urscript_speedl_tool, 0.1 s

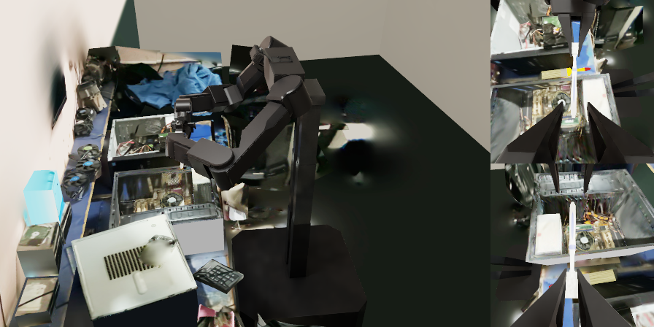R -259 1083 1718, 3 71 -70, -100 0 -5, 15. L -252 1043 1587, -3 77 64, 100 0 5, 39. Base. Camera 1324, 0 56 83, 100 0 0

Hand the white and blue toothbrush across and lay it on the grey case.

speedl(in_tool([0.000, 0.000, 0.000, 0.00, 0.00, 0.00]), a=5) # right
rq_move(255) # right
speedl(in_tool([0.028, -0.037, 0.096, 0.01, 0.12, 0.03]), a=5) # left
rq_move(157) # left
set_base([0.000, 0.000, 0.00])
